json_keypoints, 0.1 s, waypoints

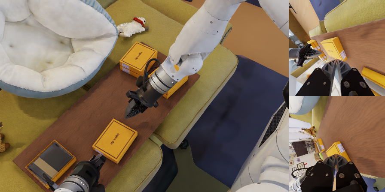R 456 -8 87, 33 67 -66, -42 -52 -74, 0. L 443 164 89, 29 -75 -60, 37 66 -65, 0. Camera 114 362 974, 32 -45 -83, -81 -59 0
{"right": {"points": [415.4, -88.7, 166.5, 459.7, -2.8, 94.7, 451.3, -13.3, 79.8]}, "left": {"points": [408.6, 254.0, 160.2, 446.5, 170.7, 82.0, 439.2, 157.5, 95.1]}}

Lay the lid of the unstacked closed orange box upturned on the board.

{"right": {"points": [414.9, -91.5, 134.4, 459.2, -5.6, 62.7, 450.9, -16.0, 47.8]}, "left": {"points": [407.7, 248.5, 126.2, 445.6, 165.1, 48.0, 438.3, 151.9, 61.1]}}
